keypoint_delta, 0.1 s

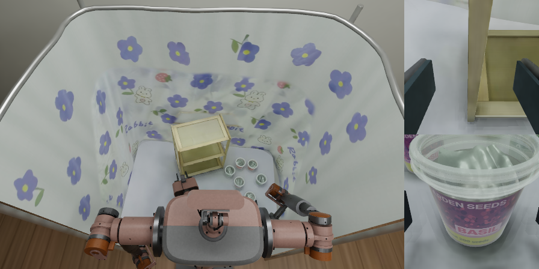R 319 1512 405, 5 35 94, 100 0 -6, 78. L -116 1414 551, -25 47 85, 96 -1 29, 50. Camera 1549, 1 86 52, 100 -1 0

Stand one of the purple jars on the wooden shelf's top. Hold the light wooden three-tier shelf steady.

R501511517505499500496499500 L497501522488500497509499502
